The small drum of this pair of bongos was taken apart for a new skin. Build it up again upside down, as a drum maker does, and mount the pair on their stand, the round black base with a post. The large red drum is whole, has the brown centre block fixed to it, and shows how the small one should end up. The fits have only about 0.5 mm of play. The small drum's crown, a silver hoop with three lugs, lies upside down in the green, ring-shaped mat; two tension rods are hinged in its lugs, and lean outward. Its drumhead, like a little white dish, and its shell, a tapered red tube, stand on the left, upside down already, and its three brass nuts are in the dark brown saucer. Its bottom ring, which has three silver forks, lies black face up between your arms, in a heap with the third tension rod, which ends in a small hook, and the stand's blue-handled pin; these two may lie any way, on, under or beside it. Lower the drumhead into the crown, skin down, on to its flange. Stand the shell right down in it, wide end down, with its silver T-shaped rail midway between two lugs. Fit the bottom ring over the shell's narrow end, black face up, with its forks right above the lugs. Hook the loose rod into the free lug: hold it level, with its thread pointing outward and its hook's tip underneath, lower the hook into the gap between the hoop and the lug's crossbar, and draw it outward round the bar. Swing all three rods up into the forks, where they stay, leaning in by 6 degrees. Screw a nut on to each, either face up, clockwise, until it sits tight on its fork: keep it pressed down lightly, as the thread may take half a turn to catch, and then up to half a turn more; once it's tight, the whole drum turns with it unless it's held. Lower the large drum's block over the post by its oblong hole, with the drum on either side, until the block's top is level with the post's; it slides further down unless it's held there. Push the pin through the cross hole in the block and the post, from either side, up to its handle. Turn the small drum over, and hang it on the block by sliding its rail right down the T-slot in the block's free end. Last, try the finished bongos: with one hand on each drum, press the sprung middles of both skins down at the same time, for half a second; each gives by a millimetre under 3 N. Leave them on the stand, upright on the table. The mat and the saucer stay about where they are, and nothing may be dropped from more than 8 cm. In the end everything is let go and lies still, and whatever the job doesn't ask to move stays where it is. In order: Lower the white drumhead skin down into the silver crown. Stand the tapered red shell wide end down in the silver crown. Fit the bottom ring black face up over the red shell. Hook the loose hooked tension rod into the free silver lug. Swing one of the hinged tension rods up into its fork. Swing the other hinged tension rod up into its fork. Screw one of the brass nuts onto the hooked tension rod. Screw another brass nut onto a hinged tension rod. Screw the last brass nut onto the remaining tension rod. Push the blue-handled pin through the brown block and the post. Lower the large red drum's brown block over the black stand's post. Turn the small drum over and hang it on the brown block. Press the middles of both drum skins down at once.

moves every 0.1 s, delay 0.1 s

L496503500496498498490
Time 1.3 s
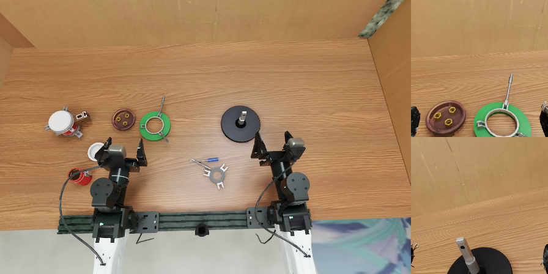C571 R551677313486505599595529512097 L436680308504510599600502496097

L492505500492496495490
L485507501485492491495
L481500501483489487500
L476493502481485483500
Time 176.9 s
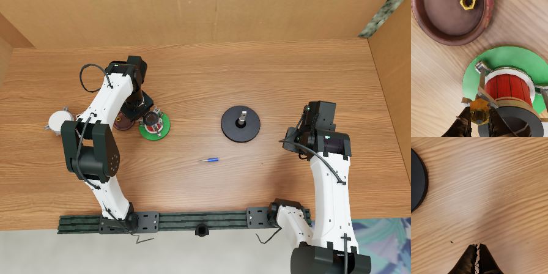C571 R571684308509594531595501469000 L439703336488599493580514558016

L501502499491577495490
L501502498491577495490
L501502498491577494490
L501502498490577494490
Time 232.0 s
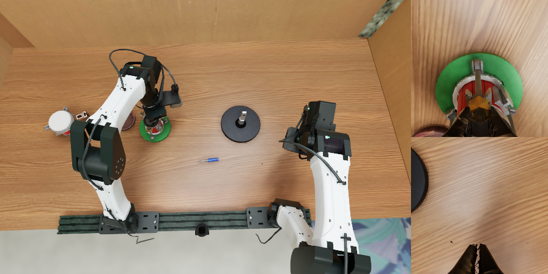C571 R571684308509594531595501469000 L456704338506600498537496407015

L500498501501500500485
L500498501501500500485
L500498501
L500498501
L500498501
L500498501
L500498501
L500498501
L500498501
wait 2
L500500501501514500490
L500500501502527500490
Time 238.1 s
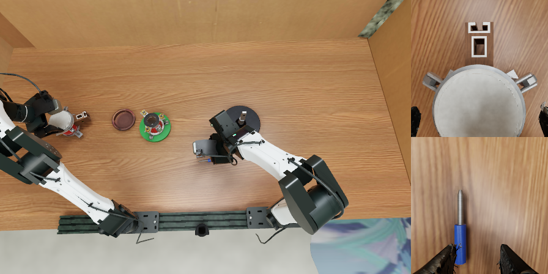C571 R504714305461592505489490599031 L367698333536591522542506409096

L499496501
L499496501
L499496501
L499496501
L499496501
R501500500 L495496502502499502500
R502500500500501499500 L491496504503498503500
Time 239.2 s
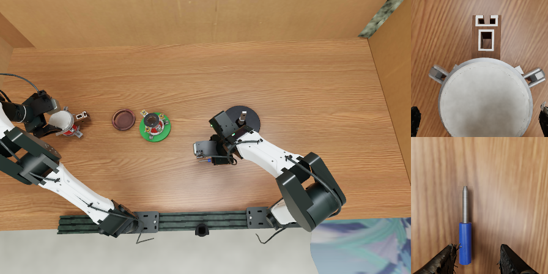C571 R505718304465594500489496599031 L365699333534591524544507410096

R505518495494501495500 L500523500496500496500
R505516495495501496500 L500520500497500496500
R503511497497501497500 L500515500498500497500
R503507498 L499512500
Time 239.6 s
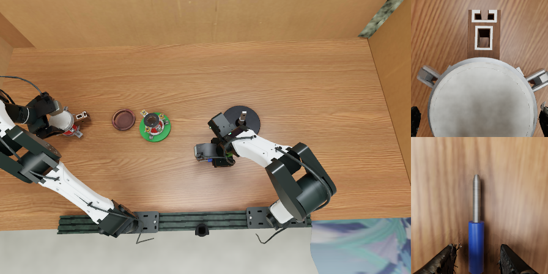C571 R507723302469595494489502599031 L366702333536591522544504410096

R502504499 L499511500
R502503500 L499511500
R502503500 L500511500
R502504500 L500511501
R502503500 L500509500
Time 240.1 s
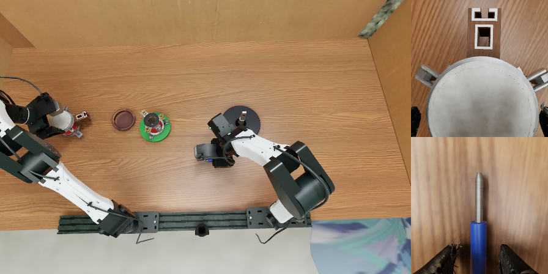C571 R507723301469595494489503599031 L366704333537590522544503410096

R502502500 L500505500
R501501500
L499499501
L499498501
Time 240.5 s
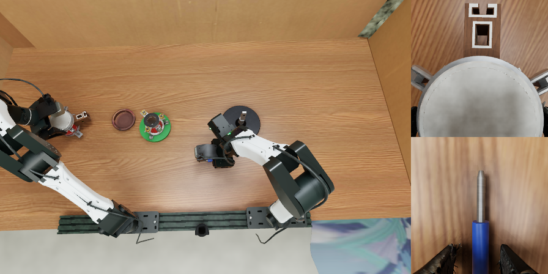C571 R507724301470595494489503599031 L366705333538590521545501410096

L499498501
hold
hold
hold
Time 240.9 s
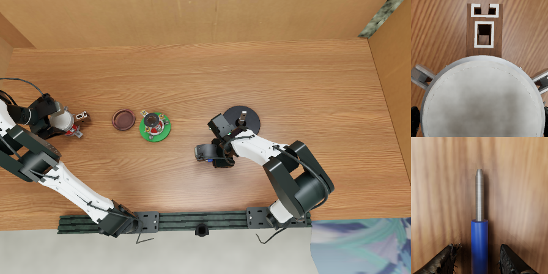C571 R507724301470595494490503599031 L365705333538590521545502410096

hold
R500500501500500500468 L500501500500500500460
R500500501500500500468 L500501500500500500460
R500500500500500500490 L500500500500500500460
R500500500500500500489 L500501500500500500460
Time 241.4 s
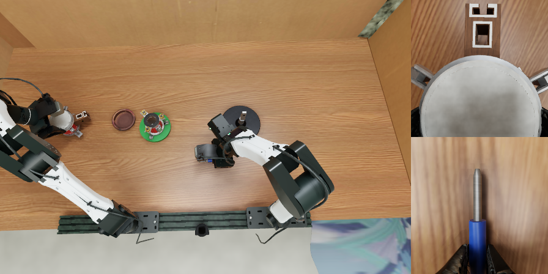C571 R507724301470595494490503599011 L365705333538590521545502410088

R500500500500500500489 L500500500500500500460
R497483507502500502490 L499485501502500503490
R494466514505501504490 L498469502505500506490
R495447516505503505490 L507453509508502510490
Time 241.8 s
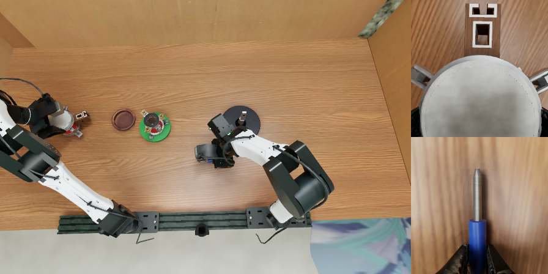C571 R508723300472596492490505599011 L365705333538590521545502410088

R494432518507504507490 L515437517511504513490
R505445510501516509490 L537435529510505512490
R515464501494528510490 L561442542508506508490
R518481495488535512490 L578460544504506503490
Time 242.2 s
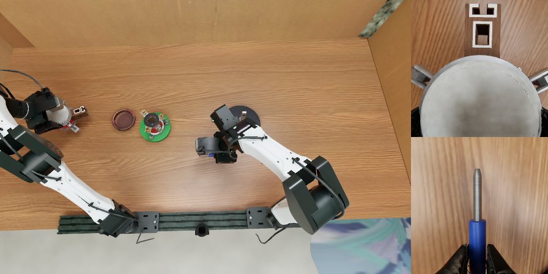C571 R510707304466594498502503600012 L371694340529593524539512409088

R517490490484537513490 L582475539501505499490
R515492489483538515490 L578481529499502498490
R514490491483539516490 L575479524499500499490
R514487493484539517490 L577474520501501500490
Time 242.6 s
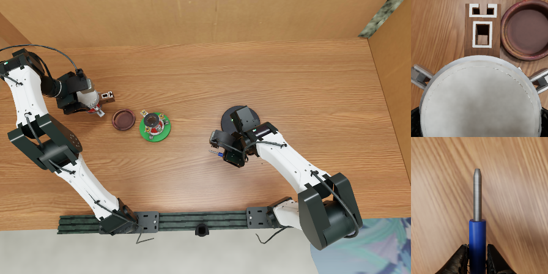C571 R518707300457590499540520589012 L396695354533593518531507405088

R514485495484539518490 L582469517502502500490
R514485495485539519490 L585465512503502500490
R514484495485538520490 L585463508504502500490
R514484495485538521490 L585464502504502500490
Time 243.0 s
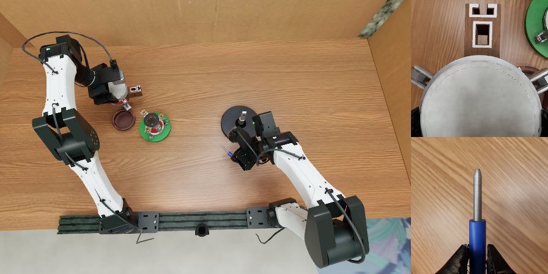C571 R525705299446584507569539561012 L423694360534593513525505403088

R514484495485537521490 L584465497503501500490
R513485494485534521490 L584466490503501499490
R512486495486532521490 L583467486503501499490
R509487496489526520490 L582466480503502498490
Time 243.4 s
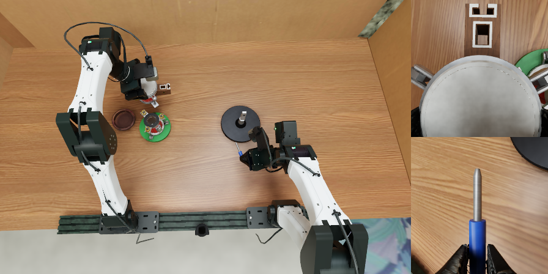C571 R532702298438576519578558524012 L451692360534593510519503402088

R507487496492522518490 L580465477504502498490
R503488497494515514490 L579465472504502497490
R500489498496510511490 L577465467504501497490
R498491499499506508490 L575465461503501496490
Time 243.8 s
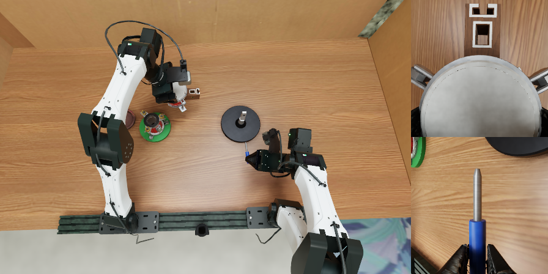C571 R535701298434570526573568503012 L478689354535593506512502401088

R498493499500503506490 L573465458503501496490
R497493499501501505490 L568465454503501495490
R497494499501501504490 L564465452503501495490
R498494499501500504490 L549467457503500495490
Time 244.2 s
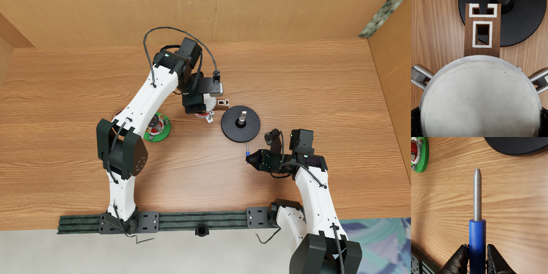C571 R535700298433569527572569500012 L502687341537593502506500400088

R498494499501500504490 L537468465503500496490
R498495500502500503490 L522471475503499496490
R498496501 L516473481504499495490
R499498500 L515475482504500494490
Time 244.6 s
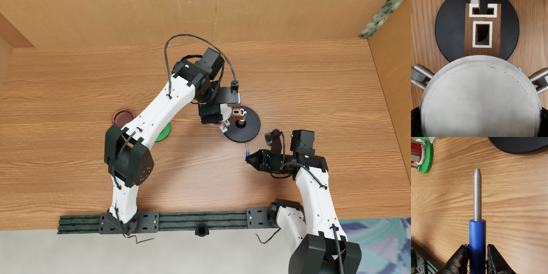C571 R534699297431567527570572500012 L510686335536593502507500400088

L514476483504502494490
L514477484503503494490
L514476485503503493490
L514476485503503493490
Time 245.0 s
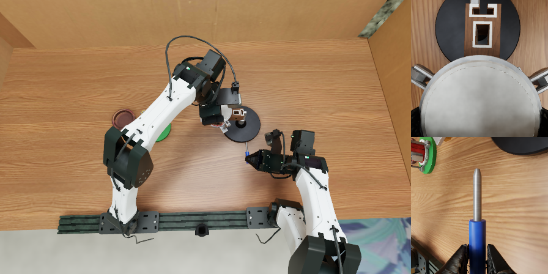C571 R534699297430566527569572500012 L510686335535594504509501400088

L514476485503503493490
L514475485503504493490
L514475486503504493490
L513477488502504493490
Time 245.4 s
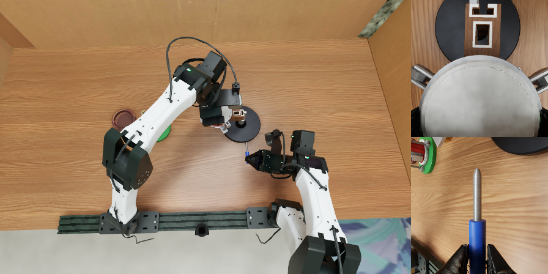C571 R534699297430566527569572500012 L510685333534594506509503400088

L512481490501504493490
L510487493499503494490
L508494495498502495490
L497501503
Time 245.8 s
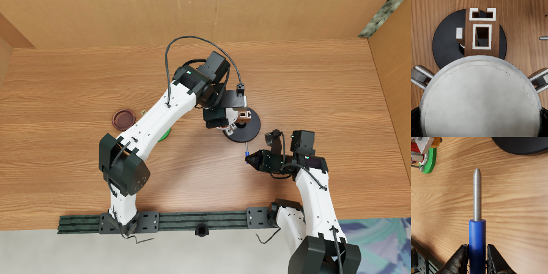C571 R534699297430566527569572501012 L517679327544590501503500400088

L486505514503496505490
L483506517504495506490
L485505516504495506490
L488505512503497505490
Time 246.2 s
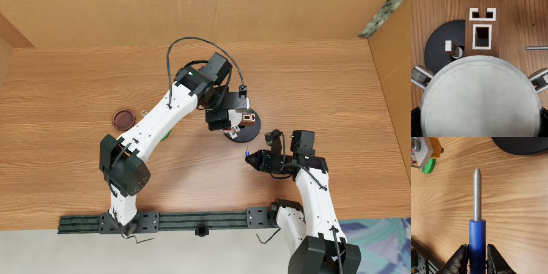C571 R534699297431566528569572501012 L516679329544590502504500400088

L493504507502498504490
L497503503
L499502501
hold
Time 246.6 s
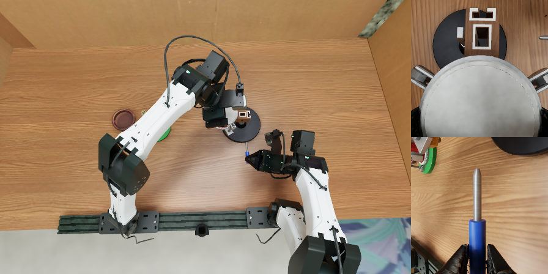C571 R534699297431566528569572501012 L514680330541591505506503400088

hold
L502501500
L502501500
L502502500
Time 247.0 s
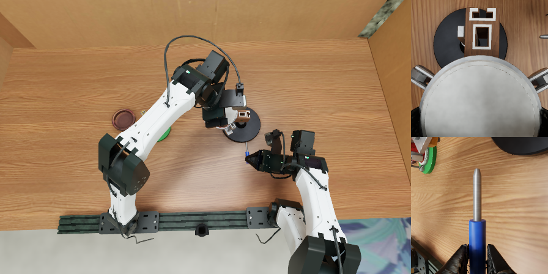C571 R534699297431566528569572501012 L514680330541591505506503400088

L501502500
L501503500
L501503499
L501503500
L503504506498500499490
L505506512497500498490
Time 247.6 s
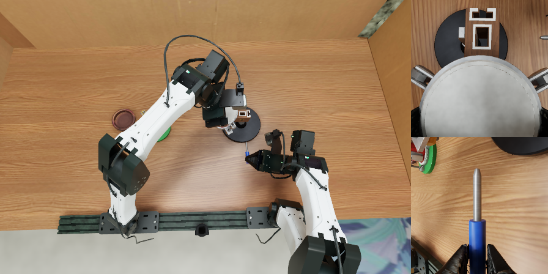C571 R534699297431566528569572501012 L514679331541591505506503400088

L507507516497500497490
L507506517496500496490
L506506514497500495490
L506506510498501495490
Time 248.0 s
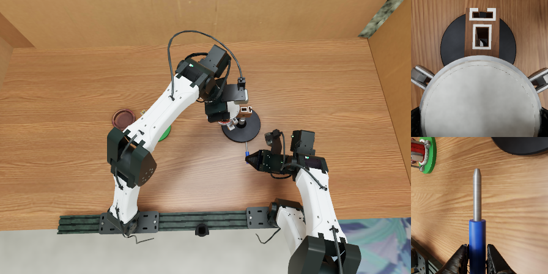C571 R534699297431566528569572501012 L516682337542591504507501400088

L505506505498501496490
L505506503499501497490
L504504502499500497490
L503502501499500497490
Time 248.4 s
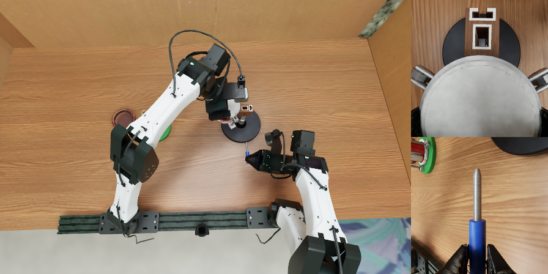C571 R534699297431567528569572501012 L517683338544590504506501400088

L501503499
L501503498
L501503498
L500503498
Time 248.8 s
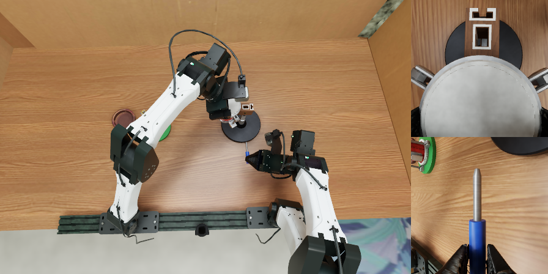C571 R534699297431567528569572501012 L517683338545589504506501400088

L499504498
L499504498
L498505498
L499503498
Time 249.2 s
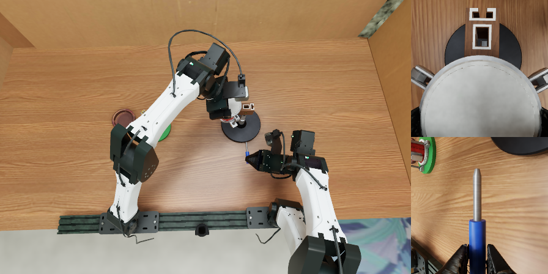C571 R534699297431567528569572501012 L517684338546589503506500400088

L499502499
hold
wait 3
R500499509 L500502499
R499499518500500499490 L499505499
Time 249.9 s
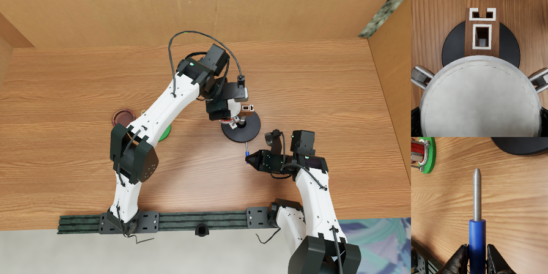C571 R535699298431566528570572501012 L517684338546589502506499400088

R499498524 L499508498
R499495527 L498508498
R499492529500501499490 L498508498
R498492529 L498508498
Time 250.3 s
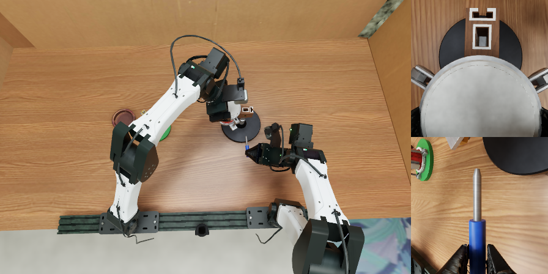C571 R535700305432567528570571502012 L518689338547588501506498400088

R498493527 L498508498
R498493525 L498510498
R498494520 L499511498
R498494517 L499511498
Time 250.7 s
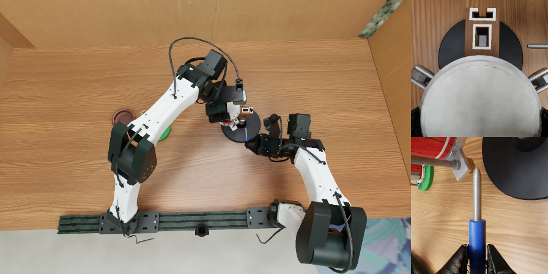C571 R535700312432568528571570501012 L518689338549587502506499400088

R498494512 L499511498501500503490
R498494509 L498511498501500503490
R498494508 L498510499500500504490
R498494508 L498508499500500504490
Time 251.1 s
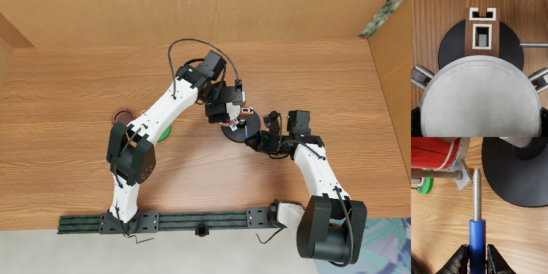C571 R535700313432568528571571501012 L517690338549587502506499400088

R498494507 L499508499501500504490
R498496505 L499508498501500504490
R499498503 L498508500500499504490
L498508500500499504490
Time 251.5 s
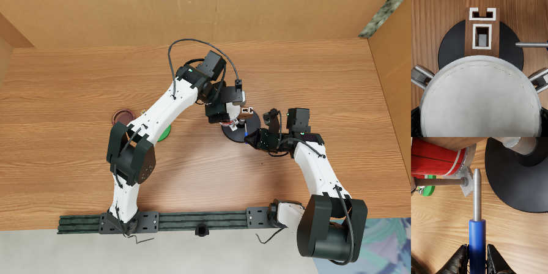C571 R534698314432568528571571501012 L517690338549587502506499400088

L498508500501500504490
L498507499500500503490
L498506500
L498502500
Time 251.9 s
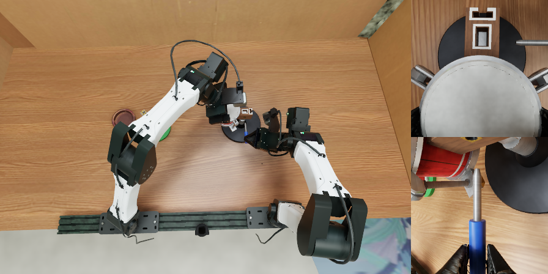C571 R534698315432568528571571500012 L518692338547588503505500400088

L498500500
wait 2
R499501504501501500490
R499501509
R499502508501502500490
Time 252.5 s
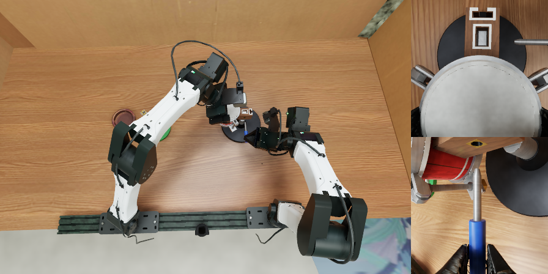C571 R534698316432567530571571502012 L518692338547588503505500400088

R500503507
R500502503
R500502500
hold
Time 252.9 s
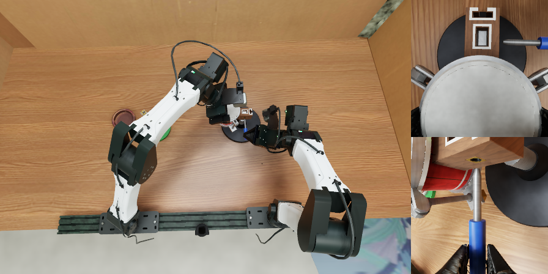C571 R534699318433567531571570501012 L518692338547588503505500400088

hold
R501500501501500500490
R501499502502500500490
hold
hold
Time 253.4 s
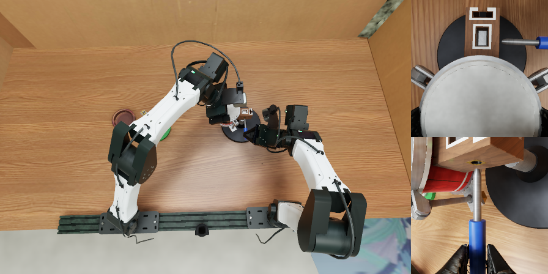C571 R534698319433567532571570502012 L518692338547588503506500400088

hold
hold
R500500501
R499500502499499500490
R499500504
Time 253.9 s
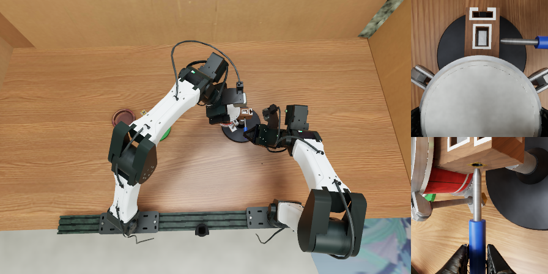C571 R534698319433567532571570502012 L518692338547588503506500400088

R499500507500500500490
R499500507
R499500508
R499500506
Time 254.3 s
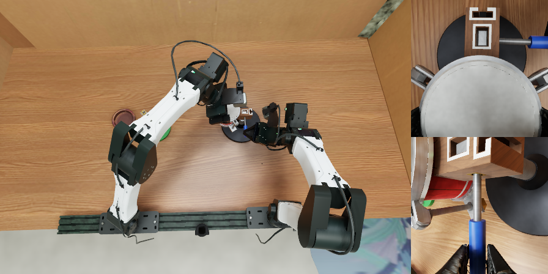C571 R534699321433567532571570503012 L518692338547588503506500400088

R500499504
hold
hold
hold
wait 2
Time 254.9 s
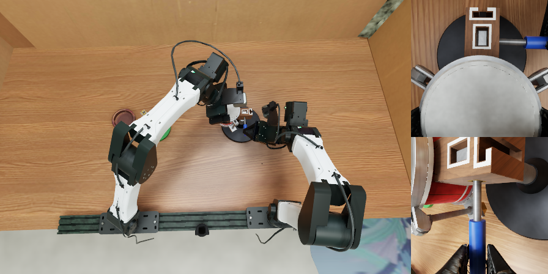C571 R534699322433567532571570503012 L518692338547588503506500400088

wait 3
R499506496498500500490 L500501500
R499512491496500500490 L499503501
R499508496498500500490 L499505500
R500503502500499499490 L499506499
R500504503 L498506499
R500504505 L498506499
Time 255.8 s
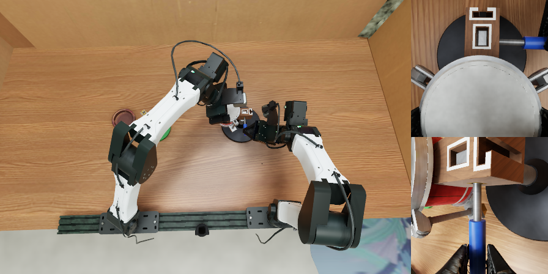C571 R533698322433567532571571502012 L518692338547588502506500400088

R500504506 L498506499
R500505507 L499506498
R500504506 L499505498
R501504505 L499504497
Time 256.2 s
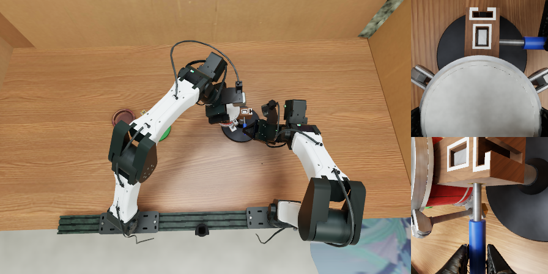C571 R533699323432567530570571501012 L517693338548588502505499400088

R501503504 L499503497
R501503504 L499503497
R501503504 L499503498
R501502503 L499503498
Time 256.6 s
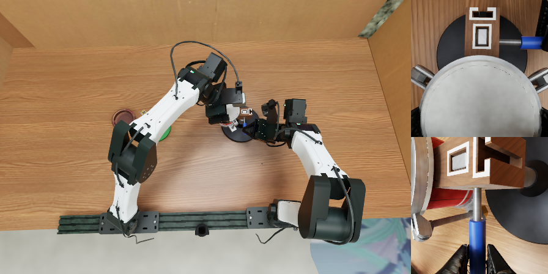C571 R533699324432567531571571502012 L517693338548588502505500400088

R501502501 L499502498
R501501501 L498502499
L498502499
L498502499
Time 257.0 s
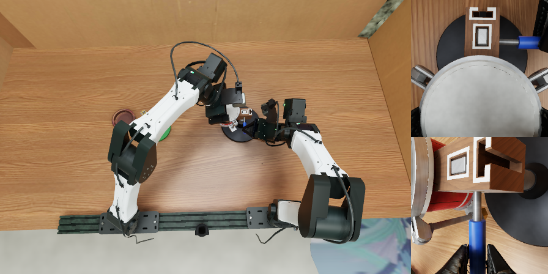C571 R533699324433567531571570502012 L517693338548588502505500400088

L498501500
L498501500
L498501501
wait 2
R500500505
R500500510499501500490
